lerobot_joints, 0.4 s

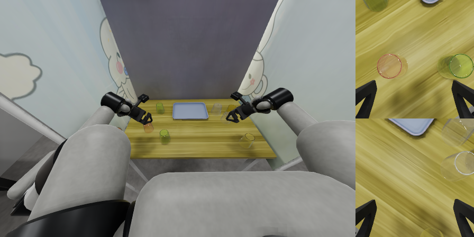R joints -1 54 7 -134 24 74 -37, 510 -261 186, 44 29 -85, 57 -82 1, 89. L joints -1 54 7 -133 25 74 -37, 509 258 184, 43 -30 -85, -57 -82 0, 89. Torso joints 629. Base. Camera 67 57 626, 70 1 -72, -1 -100 -2
{"right_j1.pos": -1.2, "right_j2.pos": 53.9, "right_j3.pos": 7.2, "right_j4.pos": -133.7, "right_j5.pos": 24.3, "right_j6.pos": 74.2, "right_j7.pos": -37.0, "right_grip.pos": 99, "left_j1.pos": -1.4, "left_j2.pos": 53.8, "left_j3.pos": 6.8, "left_j4.pos": -133.3, "left_j5.pos": 24.7, "left_j6.pos": 74.2, "left_j7.pos": -37.0, "left_grip.pos": 99, "t1.pos": 629.4, "forward.pos": 0.0, "left.pos": 0.0, "turn_left.pos": 0.0}

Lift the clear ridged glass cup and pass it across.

{"right_j1.pos": -1.2, "right_j2.pos": 54.0, "right_j3.pos": 7.2, "right_j4.pos": -133.7, "right_j5.pos": 24.3, "right_j6.pos": 74.2, "right_j7.pos": -37.0, "right_grip.pos": 99, "left_j1.pos": -1.4, "left_j2.pos": 53.8, "left_j3.pos": 6.8, "left_j4.pos": -133.3, "left_j5.pos": 24.7, "left_j6.pos": 74.3, "left_j7.pos": -37.0, "left_grip.pos": 99, "t1.pos": 629.4, "forward.pos": 19.7, "left.pos": 0.4, "turn_left.pos": 0.0}
